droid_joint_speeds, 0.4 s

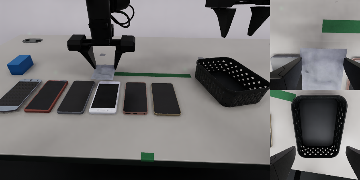R joints 10 120 100 -80 1 -2, 355 -258 168, -14 -4 -99, 22 -98 1, 79. L joints -32 125 90 -50 -1 -31, 360 112 57, 3 0 -100, 0 -100 0, 63. Camera -100 10 302, 81 1 -59, 2 -100 1

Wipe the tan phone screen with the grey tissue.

[0.00, 0.00, 0.00, 0.00, 0.00, 0.00, 0.00, -0.35, 0.08, 0.13, -0.04, -0.05, -0.34, 0.27]
